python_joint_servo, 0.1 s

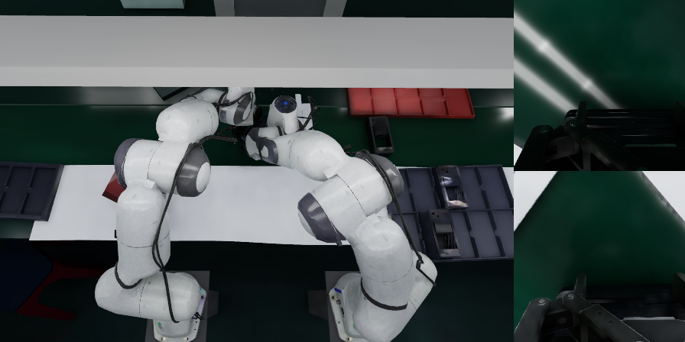R joints 46 34 -19 -115 25 150 -36, 555 -23 29, 7 6 -100, -69 72 0, 85. L joints -8 42 -13 -97 4 135 113, 624 73 27, -8 -7 -99, 71 -71 -1, 86. Camera 2 39 1184, 36 0 -93, 1 -100 0
right.servo_j([0.803, 0.587, -0.335, -2.006, 0.434, 2.616, -0.625])
right.gripper.move(0.085)
left.servo_j([-0.137, 0.728, -0.222, -1.687, 0.075, 2.358, 1.978])
left.gripper.move(0.086)

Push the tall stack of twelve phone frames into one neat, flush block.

right.servo_j([0.799, 0.596, -0.333, -1.991, 0.434, 2.613, -0.627])
left.servo_j([-0.138, 0.725, -0.223, -1.688, 0.076, 2.357, 1.979])
left.gripper.move(0.085)
